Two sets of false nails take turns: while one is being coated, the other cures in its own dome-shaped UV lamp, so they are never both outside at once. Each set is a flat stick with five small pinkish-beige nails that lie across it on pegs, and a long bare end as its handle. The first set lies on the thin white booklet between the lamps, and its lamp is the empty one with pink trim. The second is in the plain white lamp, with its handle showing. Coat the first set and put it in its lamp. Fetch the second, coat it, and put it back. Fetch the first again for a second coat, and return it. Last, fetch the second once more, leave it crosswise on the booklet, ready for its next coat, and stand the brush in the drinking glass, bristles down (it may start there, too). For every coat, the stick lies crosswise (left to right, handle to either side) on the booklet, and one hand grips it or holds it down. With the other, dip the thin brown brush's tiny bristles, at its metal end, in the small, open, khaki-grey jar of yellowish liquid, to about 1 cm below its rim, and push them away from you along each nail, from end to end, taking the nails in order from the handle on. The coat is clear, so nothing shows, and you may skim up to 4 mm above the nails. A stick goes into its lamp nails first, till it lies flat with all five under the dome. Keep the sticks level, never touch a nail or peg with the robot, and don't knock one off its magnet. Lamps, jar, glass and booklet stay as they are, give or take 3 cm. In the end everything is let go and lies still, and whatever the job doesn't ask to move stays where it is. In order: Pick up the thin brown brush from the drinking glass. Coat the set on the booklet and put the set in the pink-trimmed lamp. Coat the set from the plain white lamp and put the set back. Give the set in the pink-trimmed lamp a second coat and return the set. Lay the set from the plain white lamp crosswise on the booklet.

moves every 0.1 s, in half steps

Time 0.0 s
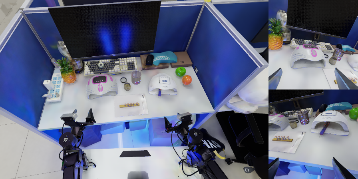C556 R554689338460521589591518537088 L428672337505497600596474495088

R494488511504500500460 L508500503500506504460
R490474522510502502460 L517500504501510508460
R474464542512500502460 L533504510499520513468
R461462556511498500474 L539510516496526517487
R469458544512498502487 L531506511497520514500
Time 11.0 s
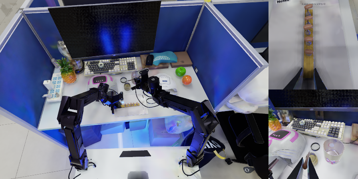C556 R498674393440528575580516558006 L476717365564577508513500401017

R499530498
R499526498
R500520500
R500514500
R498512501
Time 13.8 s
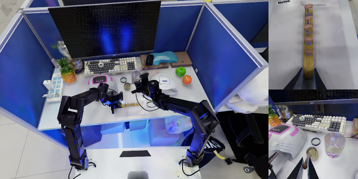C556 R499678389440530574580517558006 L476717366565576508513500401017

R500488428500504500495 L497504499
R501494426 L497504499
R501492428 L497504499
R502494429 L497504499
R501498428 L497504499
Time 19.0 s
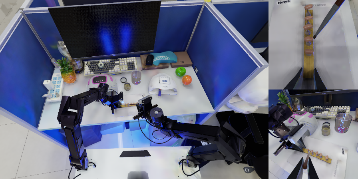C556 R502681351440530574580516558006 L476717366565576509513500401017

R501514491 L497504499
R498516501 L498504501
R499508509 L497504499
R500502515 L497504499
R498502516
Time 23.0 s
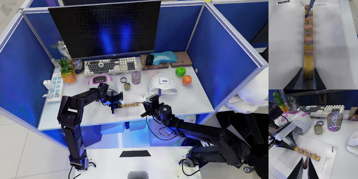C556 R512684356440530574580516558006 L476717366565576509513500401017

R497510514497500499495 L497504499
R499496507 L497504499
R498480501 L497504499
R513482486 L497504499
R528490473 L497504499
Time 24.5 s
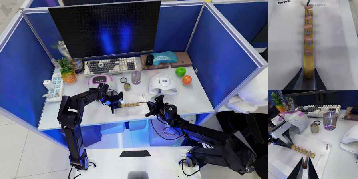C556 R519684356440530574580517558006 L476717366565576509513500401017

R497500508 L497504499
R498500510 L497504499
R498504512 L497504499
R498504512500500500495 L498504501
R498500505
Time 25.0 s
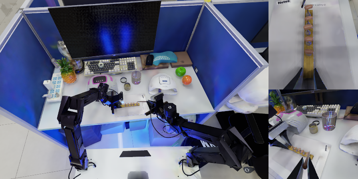C556 R518685359440530574580517558006 L476717366565576509513500401017

L497504499
L497504499
L497504499
L497504499
L497504499
L498504501
L497504499
R502494499497500499495 L497504499
R504488498496500495495 L498504501
R505464496496502495495 L499498498498498501490
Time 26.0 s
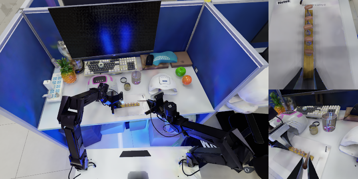C556 R518682359440531574580517558006 L476717366565576509513500401017

R505448496496502495495 L498492496
R505436496 L498486494
R505436496494502496495 L498478496497500499490
R505436496494500496495 L501474497
R505436496 L503472501
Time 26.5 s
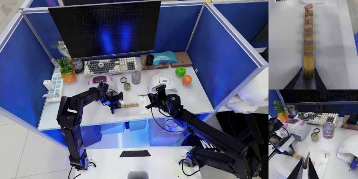C556 R518666359441532574580516557006 L475716364563577507513498401017

R505436496 L505472507
R505434496497502499495 L507472510504500494490
R505458496 L507474510506500493490
R503456497 L506476508506500493490
R501444497497500499495 L508478508504500494490
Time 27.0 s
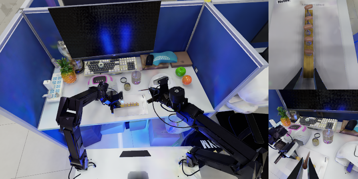C556 R519651359441532574580516557006 L475714365562578507514499401017

R502444499 L507480506504500494490
R501464497500500500495 L507480506503500492490
R499474498500498500495 L509480505503502492490
R499482498 L511484504501502493490
R499494498 L508488503
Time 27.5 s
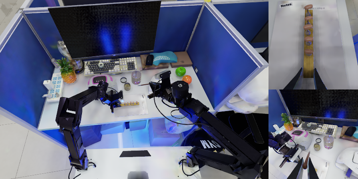C556 R518639359440529574580516558006 L475713365563577508513500401017

R502504499 L504494500
L502496499
L493496499502496499490
L484498498503490501490
L467498488501482502490
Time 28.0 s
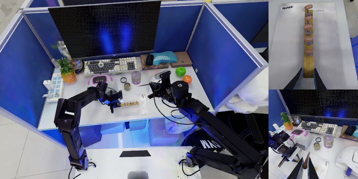C556 R518640359440530574580516558006 L474711364564576511516500401017

L450500480501474502490
L437500475501468502490
L430500474501466502490
L445500482502472504490
L444502485500470504490
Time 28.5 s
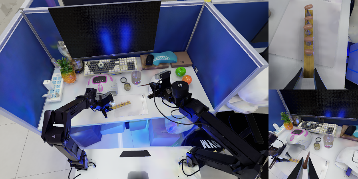C556 R518640359440530574580516558006 L461710357561575525538500408017

L435504485500466504490
L443504490499472503490
L442506497499472503490
L432506499499466503490
L445506500500474504490
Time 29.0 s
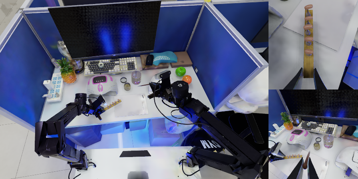C556 R518640359440530574580516558006 L447709354553575538559499419017

L445508508500472504490
L432510514502466504490
L444510511500472504490
L444508517500472504490
L434510524499468503490
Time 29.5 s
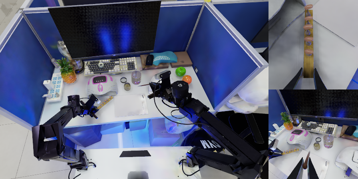C556 R518640359440530574580516558006 L437710356545575548573500431017

L441512521500472504490
L446512526500470504490
L439512535499462503490
L446514547499454503490
L465510554502452504490
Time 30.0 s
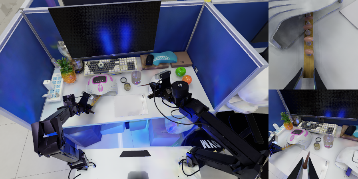C556 R518640359440530574580516558006 L424712363529576558590499457017

L496506561502452504490
L511506561501456502490
L508504544503468501490
L506504534503474503490
L507504532502478504490
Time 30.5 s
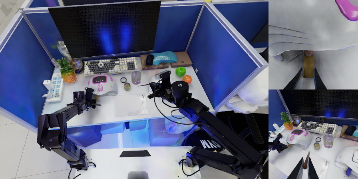C556 R518640359440530574580516558006 L428713373515576563598499479017

L510502533502480504490
L503500527502482504490
L500504520502486506490
L498508516502490506490
L498510516502490504490
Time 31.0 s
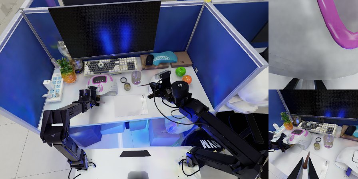C556 R518640359440530574580516558006 L431714376510576564599499486017

L496506515503492503490
L494506511502494506490
L492512508502496506490
L493514503
L491508504
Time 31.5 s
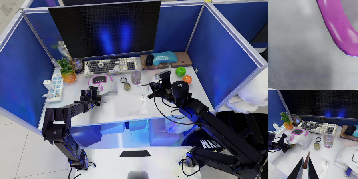C556 R518640359440530574580516558006 L432716377510576564599498487017

L491504504
L491504504
L491504504
L491504504500498504519
L493504503500498504519
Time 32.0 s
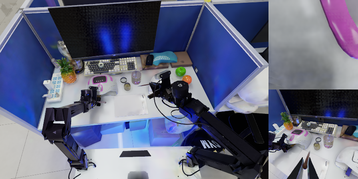C556 R518640359440530574580516558006 L432717378509576564599499487027

L494504501499498503515
hold
hold
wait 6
L497498488
L494496476498498501500
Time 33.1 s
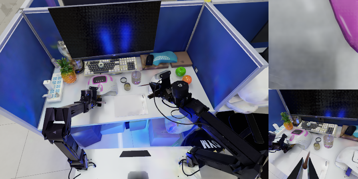C556 R518640359440530574580516558006 L431717377508576564599500488035

L504486459500498500507
L510478448503496501507
L537484469504496498500
L562492493504496498500
L571496504505496496500
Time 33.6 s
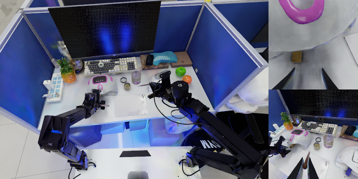C556 R518640359440530574580516558006 L438713371507575566599501489042

L569496508506496498500
L569494509506496498500
L572492510506496498500
L544496505503496497500
L544498505
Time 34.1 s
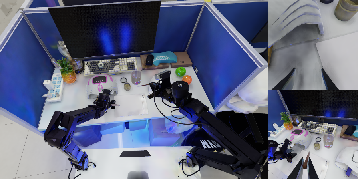C556 R518640359440530574580516558006 L455712372508572568599500488042

L555498507504496498500
L573500503
L574498505504498498500
L571496509
L570498507504496500500
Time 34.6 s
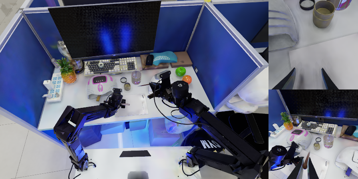C556 R518640359440530574580516558006 L472712374509570570599500487042

L538502503
L538502503
L554498509504496498500
L572498506
L544502501
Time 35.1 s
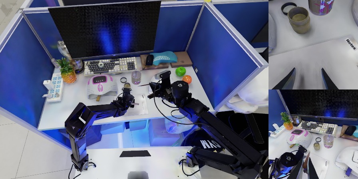C556 R518640359440530574580516558006 L486712376509568572599500487042

L538500503503498501500
L553502506504498500500
L570500507
L545500503
L539502505503496501500
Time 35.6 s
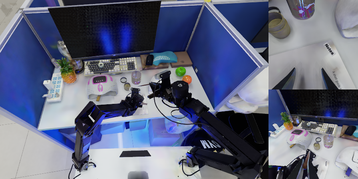C556 R518640359440530574580516558006 L501712378511566574599500486042

L553502508
L568502506504498500500
L543502499
L538504503
L554502509503496501500
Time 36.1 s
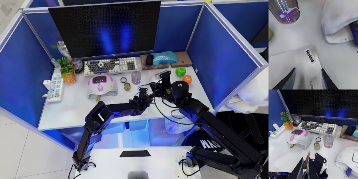C556 R518640359440530574580516558006 L513712379511565575599500486042

L567502508505496502500
L541504500
L538502503503498501500
L552500510
L559500510504496500500
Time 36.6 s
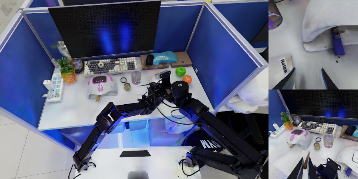C556 R518640359440530574580516558006 L529713382511562578599500486042

L540504498
L530502500
L529498507503498501500
L527498506
L524500500
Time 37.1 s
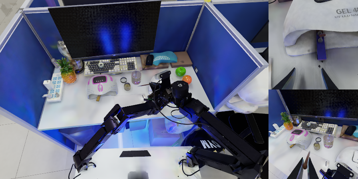C556 R518640359440530574580516558006 L538713383511561579599500486042

L520500500503498501500
L511500500
L507500501
L510496502
L512496502502498499500
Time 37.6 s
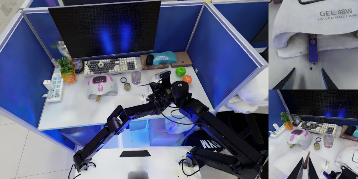C556 R518640359440530574580516558006 L542713384512560579599500486042

L511498500
L509498501
hold
hold
hold
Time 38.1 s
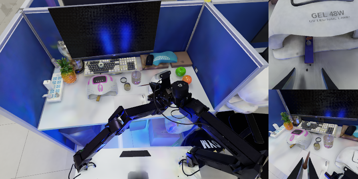C556 R518640359440530574580516558006 L544713384512559580599500485042

hold
hold
hold
hold
L503504507500502500500
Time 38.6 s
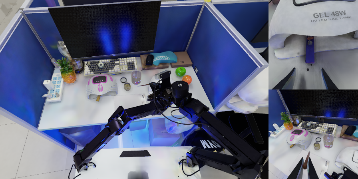C556 R518640359440530574580516558006 L544713384511559580599500486042

L506508515498504501500
L506514524
L505514526
L501512523
L502508519
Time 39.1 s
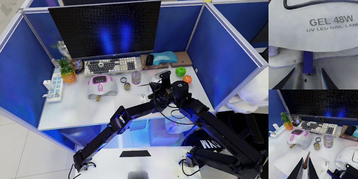C556 R518640359440530574580516558006 L545715389511559580599500486042

L501504517500500500500
L504504514
L501504508
L500502504
hold
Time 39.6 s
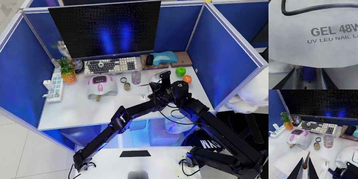C556 R518640359440530574580516558006 L545715391511559580599500487042

hold
L500504500500502500460
L500504500500502500460
L501502502500502500473
L501498502499502498483
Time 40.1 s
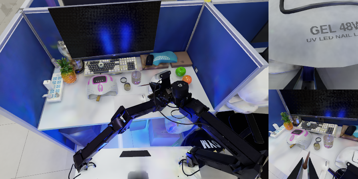C556 R518640359440530574580516558006 L545716391511559580599500486017

L500498500499500498483
L500500500500500500483
L499496498
L497492499
L497488499
L500484500
L500486500
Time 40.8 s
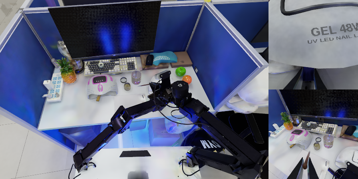C556 R518640359440530574580516558006 L545716391511560579599500486017

L501486502
L501488502
L501488502
L501488502
L501488502
L501488502
L501490502
L501492502
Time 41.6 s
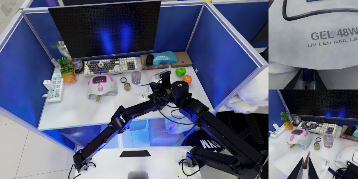C556 R518640359440530574580516558006 L545715391512560579599500486017

L500496500
hold
hold
hold
hold
L501498493501504497490
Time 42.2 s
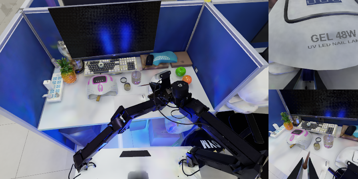C556 R518640359440530574580516558006 L545714391511559580599500486018

L501496487500506496490
R491500510 L497494468502512495490
R484500518501498502495 L490496452503516497490
R474504540 L489496444501518497490
R464506557503498503495 L487496445501520497490
